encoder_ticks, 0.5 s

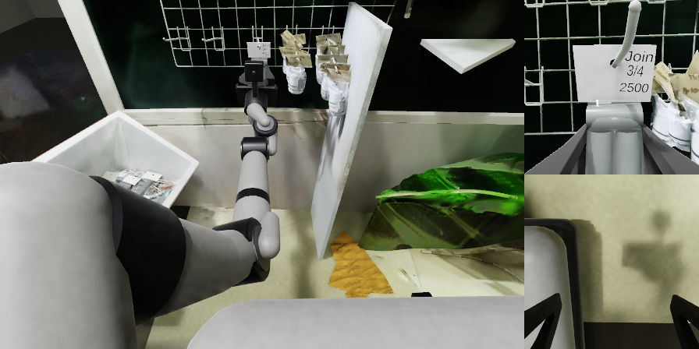R joints 56 32 18 -136 13 69 -3, 189 -301 280, 14 -9 -99, 1 -100 9, 89. L joints -12 -24 8 -70 -19 -25 -4, 749 74 712, 93 -8 37, -8 -100 -1, 42. Torso joints 280. Base. Camera 64 64 1012, 70 1 -72, -1 -100 -2
2680,2408,2249,496,2199,2828,2011,89,1908,1780,2135,1253,1829,1766,1999,42,280,0,0,2048

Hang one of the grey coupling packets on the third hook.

2680,2408,2249,496,2199,2828,2011,89,1847,1779,2176,1359,1829,1697,2003,0,280,0,0,2048
